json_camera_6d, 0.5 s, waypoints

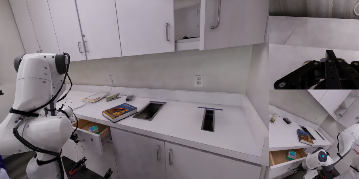R -457 413 1027, 37 84 39, -81 9 58, 0. Camera 492, -10 -96 -27
{"arm": {"position": [-0.457, 0.413, 1.027], "rotation": [-0.455, 0.530, -0.716, -0.809, 0.092, 0.581], "gripper": 0.000}}

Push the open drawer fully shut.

{"arm": {"position": [-0.421, 0.398, 1.101], "rotation": [-0.461, 0.517, -0.721, -0.807, 0.094, 0.583], "gripper": 0.000}}
